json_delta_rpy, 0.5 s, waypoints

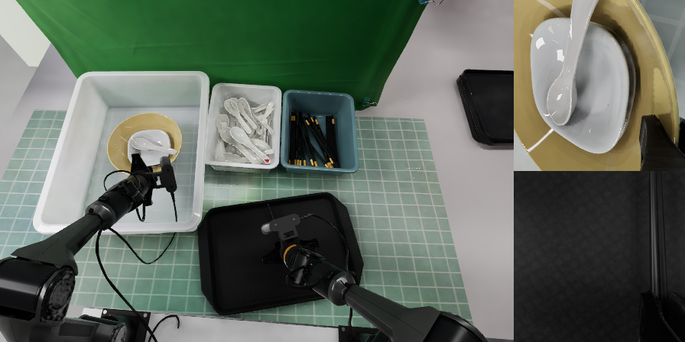R 233 -98 41, 37 11 -92, 35 -94 3, 12. L 405 305 70, 58 17 -79, -77 -21 -61, 5. Camera 63 -19 845, 44 1 -90, 6 -100 2

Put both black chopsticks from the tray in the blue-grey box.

{"right": {"position": {"x": 99.1, "y": -37.2, "z": 86.9}, "rotation": {"roll": 2.3, "pitch": -3.5, "yaw": -3.2}, "grip": 0.00}, "left": {"position": {"x": -2.8, "y": 2.6, "z": -2.9}, "rotation": {"roll": 0.4, "pitch": 0.9, "yaw": 0.8}, "grip": 0.00}}
